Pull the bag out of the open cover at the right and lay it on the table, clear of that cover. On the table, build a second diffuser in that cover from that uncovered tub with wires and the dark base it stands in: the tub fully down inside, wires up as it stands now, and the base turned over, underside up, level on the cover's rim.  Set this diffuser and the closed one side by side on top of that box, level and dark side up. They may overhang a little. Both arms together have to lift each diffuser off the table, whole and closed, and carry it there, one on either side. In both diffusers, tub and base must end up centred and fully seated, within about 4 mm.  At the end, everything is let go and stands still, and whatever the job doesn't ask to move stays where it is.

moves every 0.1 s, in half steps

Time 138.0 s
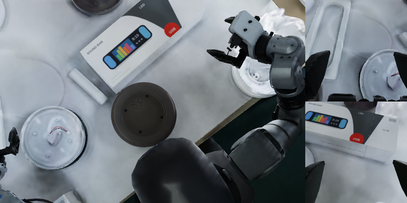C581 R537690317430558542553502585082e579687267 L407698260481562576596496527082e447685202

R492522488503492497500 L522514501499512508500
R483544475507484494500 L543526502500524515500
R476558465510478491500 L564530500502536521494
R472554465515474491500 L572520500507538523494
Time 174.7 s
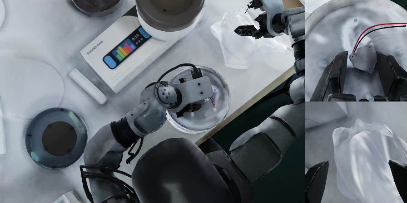C581 R562718334453584529582528550071e580667279 L529712283563577512522497403036e471682248

R502494505 L505500498
R503494503
R503496503
hold
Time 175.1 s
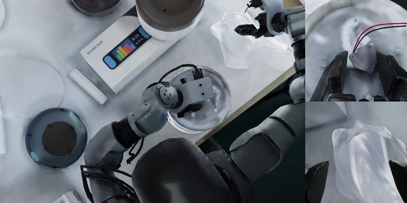C581 R562717334454584530582527550071e580666280 L529712282562577512521498402036e472682248

hold
hold
hold
R513474490
R526448481
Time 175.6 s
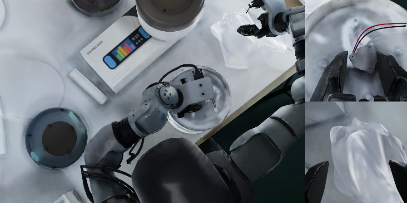C581 R565716333457586529583525550071e581665278 L529712282562577512521498402036e472682248

R520448485
R497444477511492516500
R491442461515486520500
R486442472518486519500e535494452
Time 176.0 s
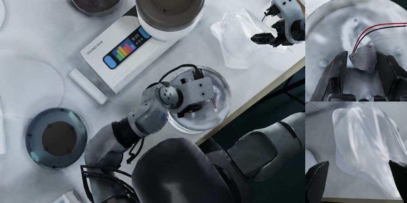C581 R570709325454584528581527552071e587660271 L529712282562577512521498402036e472682248

R461434485530480526500e528514451
R467448472528478526500
R476456452529474524500
R468448455533472524500
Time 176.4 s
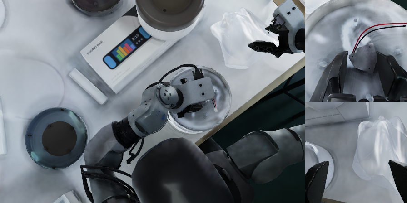C581 R564702319438572532569530566071e591663261 L529712282562577512521498402036e472682248

R470452449533474524500
R473454447531474523500
R484466467521482516500
R487470470520484513495
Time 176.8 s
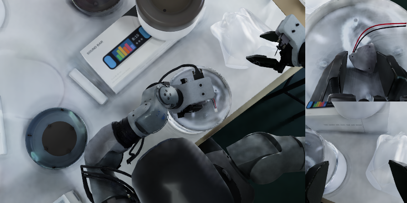C581 R560696311425558533556527579071e594667251 L529712282562577512521498402036e472682248

R488474468518486513495
R490476463518486514500
R493482477512490508500
R497486481510492507500
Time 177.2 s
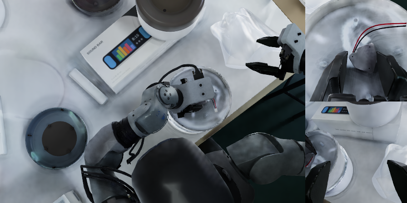C581 R558693307419550531547524585067e594669247 L529712282562577512521498402036e472682248

R498488479508494506500
R500488480508496506500
R499490482508496506500
R498490484506496505500
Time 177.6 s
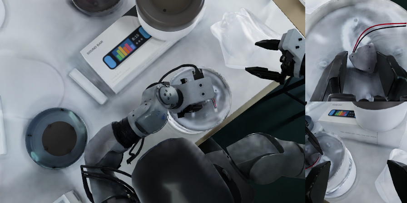C581 R556691304416545530543522588067e593670245 L529712282562577512521498402036e472682248

R501492483506496505500
R501490483506496505500
R502492486505498504500
R504494491
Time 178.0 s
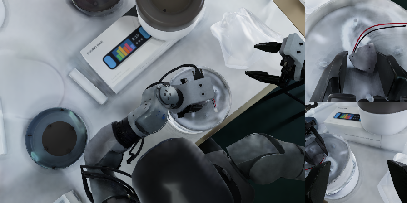C581 R556690302414542528539520590067e593671243 L529712282562577512521498402036e472682248

R504498495
R506500496
R506500496
R506500496e501488492
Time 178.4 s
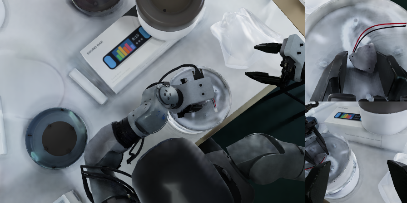C581 R556690301414543528539520590067e593671242 L529712282562577512521498402036e472682248

R505498498
hold
hold
hold
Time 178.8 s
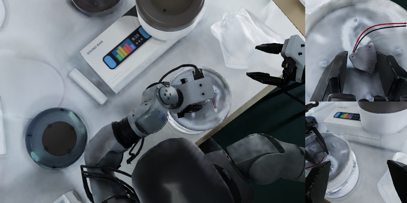C581 R556689301414543529540519590067e593670242 L529712282562577512521498402036e472682248

hold
L501516503
L501530503
L500540504501500498490
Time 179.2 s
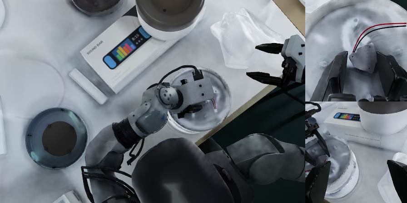C581 R556689301414542529540520590067e593670242 L530715282563577512521498402036e472684247

L498540504
L498536505
L498532504
L498520504
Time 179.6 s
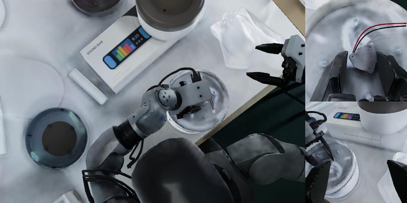C581 R556689301414542529540520589067e593669242 L530721283564576512521498402036e472687245

L497518501
L497518503
L497520501
L497522501
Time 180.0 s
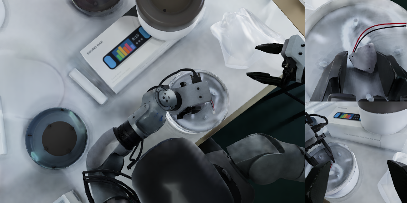C581 R556689301414542529540520590067e593669242 L531722283565575512520498402036e472688245

L493526501
L492530503498498505490
L491528500498498505490
L498512499499500502515
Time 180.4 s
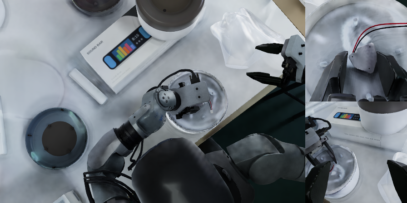C581 R556689301414542529540520590067e593669242 L530726283564576512521498402037e472689244

L498506499500500500515
L498506499499500502513
L498504499
L498504499
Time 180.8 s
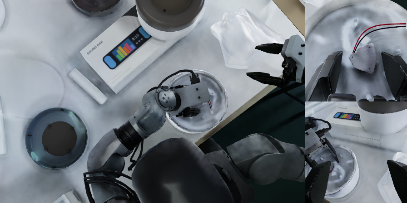C581 R556689301414542529540520590067e593669242 L530726283564576512521498402050e472689244

hold
hold
hold
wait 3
L488468497
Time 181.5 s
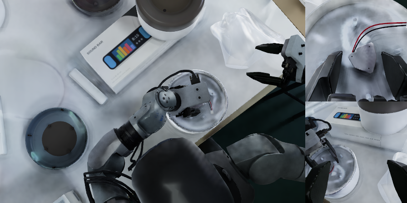C581 R556689301414542529540520590067e593669242 L529726283563577512521499402050e471688244

L476436496
L456432485498494495500
L444448473494490489500
L439466470492486488500
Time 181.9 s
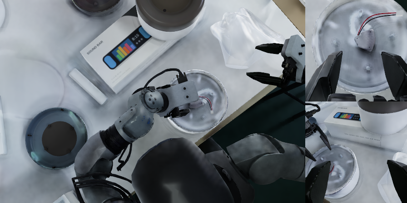C581 R556689301414542529540520590067e593669242 L520718282562577516527498404050e464686242

L439474470494486489496
L435482469495484491500
L429488468497482492500
L455488478499488493500
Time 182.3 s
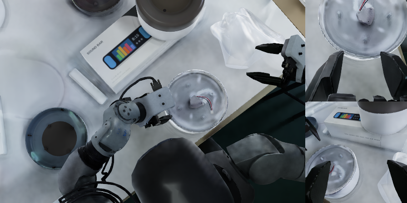C581 R556689301414542529540520590067e593669242 L507716277563575521538495407047e456687233

L455492478500486496500
L448496475499484497500
L427502467496478498500
L454496480499486497500
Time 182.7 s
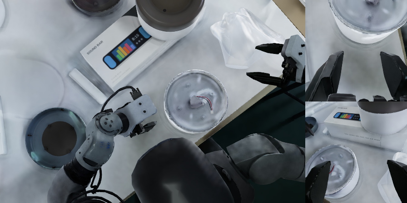C581 R556689301414542529540520590067e593669242 L497716273560576527548493412047e451687223

L455498478501486498493
L447502472500482500493
L429508464497476503500
L455498478499484502500
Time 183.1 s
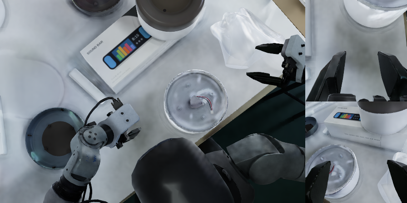C581 R556689301414542529540520590067e593669242 L487718268555577532558493419040e448686213

L454500480501484503500
L446504474500482504500
L426510465497476507500
L453502479500484504500
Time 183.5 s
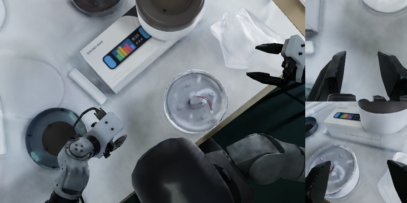C581 R556689301414542529540520590067e593669242 L478720263549579536566493425040e446684205

L453504479500484504495
L444508473499482506495
L425512462496476509500
L448504479499484506500
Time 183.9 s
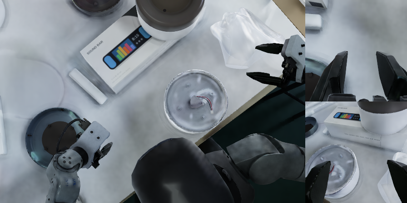C581 R556689301414542529540520590067e593669242 L467722258540582540575495434036e446681196

L449506477499484506500
L443512470499480506500
L425518458496476509500e513484451
L447506476499484506500
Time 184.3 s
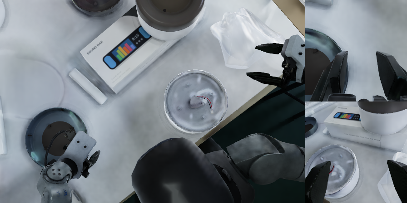C581 R556689301414542529540520590067e593669242 L458725252533584543582496443036e448678189

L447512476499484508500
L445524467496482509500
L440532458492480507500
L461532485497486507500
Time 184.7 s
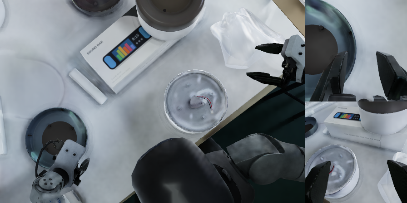C581 R556689301414542529540520590067e593669242 L451729247527586543588497452036e450678185

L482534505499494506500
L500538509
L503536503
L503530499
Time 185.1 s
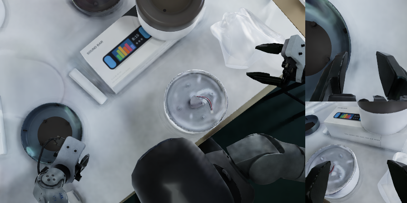C581 R556689301414542529540520590067e593669242 L450734250525586545588499453036e450682187

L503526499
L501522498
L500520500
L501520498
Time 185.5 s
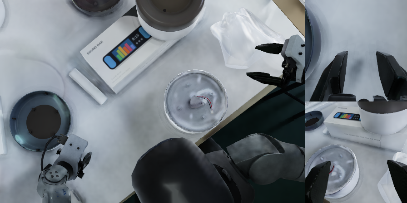C581 R556689301414542529540520590067e593669242 L451737251525586544588499453036e451684189

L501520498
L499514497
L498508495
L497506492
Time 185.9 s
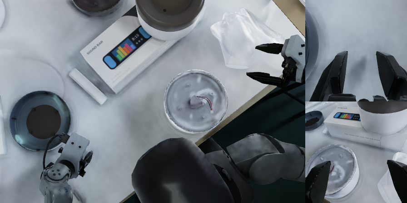C581 R556689301414542529540520590067e593669242 L452739252525586544588499453036e451685190

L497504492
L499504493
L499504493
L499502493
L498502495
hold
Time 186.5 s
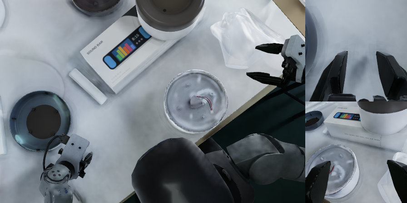C581 R556689301414542529540520590067e593669242 L451740251524587543588499453036e451685189

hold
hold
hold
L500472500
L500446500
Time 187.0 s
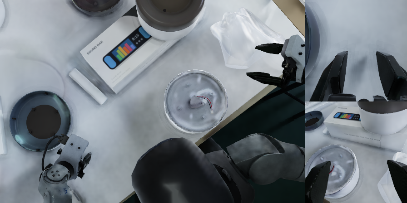C581 R556689301414542529540520590067e593669242 L450738251523587543588500453036e450684190

L477436512
L459446523
L453464523
L444488523
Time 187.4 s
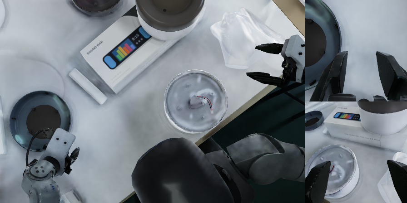C581 R556689301414542529540520590067e593669242 L444729254523587544588500453036e447680193

L440504526
L434508530
L464528521
L488538517
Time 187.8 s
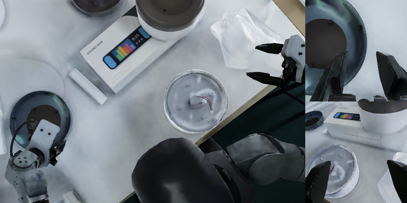C581 R556689301414542529540520590067e593669242 L436731259524586544588499453036e446682200

L505540513
L504526515
L502520514
L502516514
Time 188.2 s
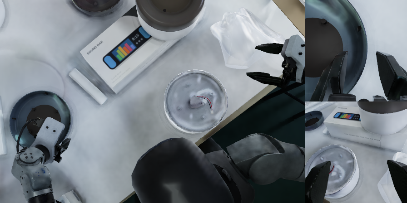C581 R556689301414542529540520590067e593669242 L437737261525587543588498453036e447685202

L502514514
L502512514
L503512512
L503512512
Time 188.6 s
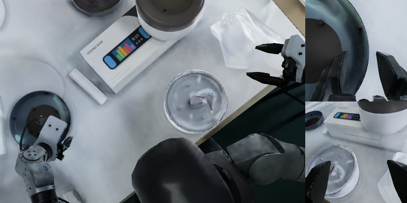C581 R556689301414542529540520590067e593669242 L437739262525587543588498453036e448686204

L501506512
L500502509
L499498506
L501496507
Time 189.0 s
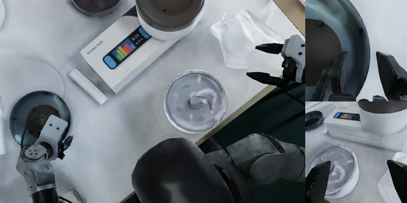C581 R556689301414542529540520590067e593669242 L438740263524587543588498453036e448687204

L501496507
L501496507
L502498505
L501498503
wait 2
L508500501
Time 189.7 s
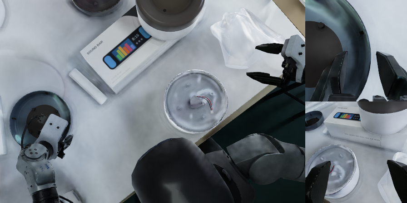C581 R556689301414542529540520590067e593669242 L438740263524587543588499453036e448687205

L514500502
L513500501501500498464
L509500500499500497464
L504500500501500498478
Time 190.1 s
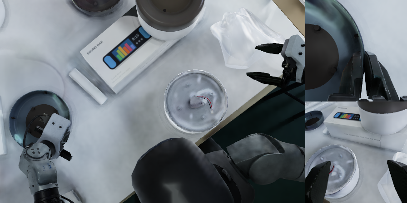C581 R556689301414542529540520590067e593669242 L439740264524587543588500453004e448687204

hold
L503502499
hold
L503474497
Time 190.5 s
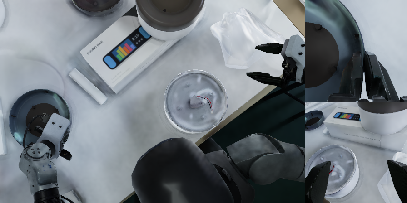C581 R556689301414542529540520590067e593669242 L439739264523587543588500453004e448687204

L503446497
L502424501
L499416506
L499442506
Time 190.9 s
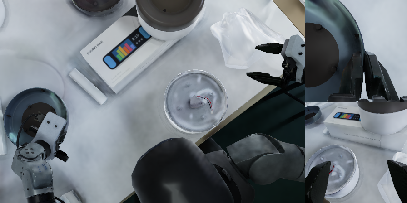C581 R556689301414542529540520590067e593669242 L439729263524587543588499453004e446683203

L500470504
L500490504
L496490505
L496492505
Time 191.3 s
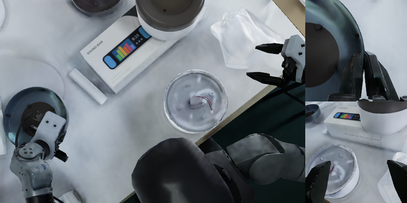C581 R556689301414542529540520590067e593669242 L439727263525587543588498453004e445682203

L496494505
L497496503
hold
hold
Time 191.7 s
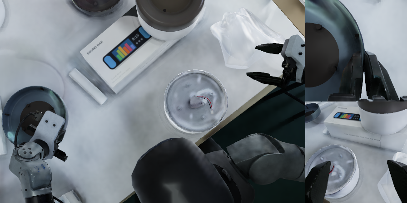C581 R556689301414542529540520590067e593669242 L439726264524587543588499453004e445682203

hold
L513490519512504508498
L527480538527510514498
L542472554538516519498
L546468558542518519498
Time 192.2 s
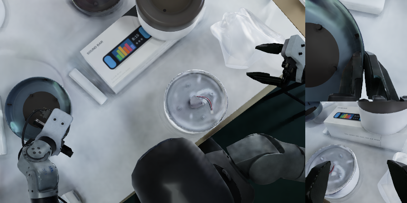C581 R556689301414542529540520590067e593669242 L444723269521581554585512449004e446683201

L549464557544516520498
L550464555543516521498
L551462553543516521498
Re503486499 L553462552545516522498
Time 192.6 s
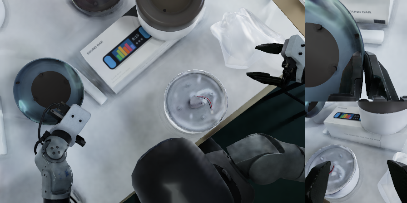C581 R556689301414543529540520589067e593669242 L452717279519568571578534447004e449688201

Re503486499 L558466546543516521498
L562468543543516521498
L562466538543514521498
L562468537543514521498
